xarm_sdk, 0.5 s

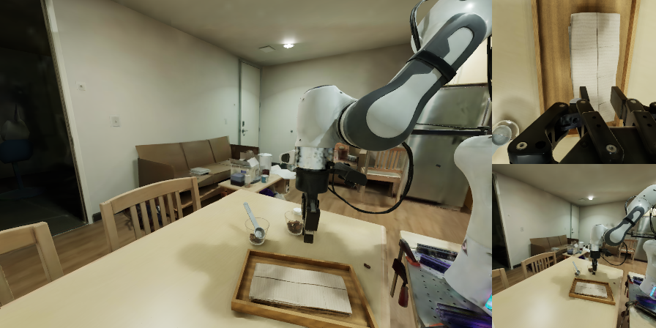R 387 227 158, -4 8 -100, -37 93 9, 32. Camera 281 666 437, 54 -81 -23, -83 -56 1
arm.set_servo_cartesian([386.8, 226.6, 158.0, 174.8, -0.3, -158.4])
arm.set_gripper_position(311)

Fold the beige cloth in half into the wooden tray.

arm.set_servo_cartesian([383.9, 224.8, 159.8, 175.2, -0.5, -158.5])
arm.set_gripper_position(309)
